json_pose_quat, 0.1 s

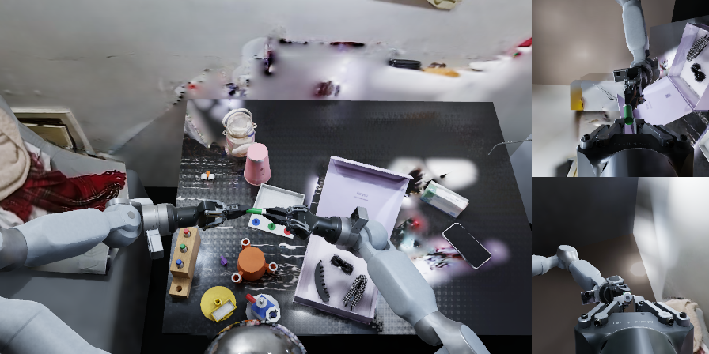R 444 -6 320, 5 92 38, 97 5 -25, 14. L 445 41 328, 24 -95 -19, -10 17 -98, 15. Camera -31 -5 1344, 49 0 -87, 3 -100 1
{"right": {"position": [0.444, -0.006, 0.320], "rotation": [0.647, -0.455, -0.324, -0.520], "gripper": 0.014}, "left": {"position": [0.445, 0.041, 0.328], "rotation": [0.059, -0.118, 0.761, -0.635], "gripper": 0.015}}

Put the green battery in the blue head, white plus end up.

{"right": {"rotation": [0.646, -0.455, -0.324, -0.520], "gripper": 0.000}, "left": {"position": [0.445, 0.041, 0.329], "rotation": [0.059, -0.117, 0.761, -0.635], "gripper": 0.000}}
